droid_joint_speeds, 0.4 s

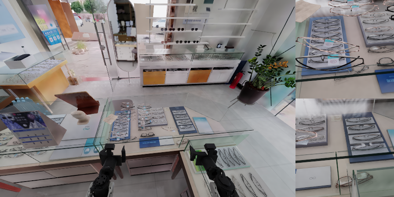R joints 31 -3 -3 126 -5 -26 1, 445 -247 95, 94 1 -35, 0 -100 -2, 89. L joints -31 3 2 -125 4 26 0, 446 244 88, 93 0 -37, 0 -100 -1, 89. Torso joints -170. Base. Camera 153 60 713, 77 -1 -64, 0 -100 1

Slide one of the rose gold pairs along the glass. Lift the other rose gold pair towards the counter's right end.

[0.00, 0.00, 0.00, 0.00, 0.00, 0.00, 0.00, 0.01, 0.00, 0.00, 0.00, 0.00, 0.00, 0.00, 0.00, 0.01, 0.000, 0.049, 0.001, 0.002]
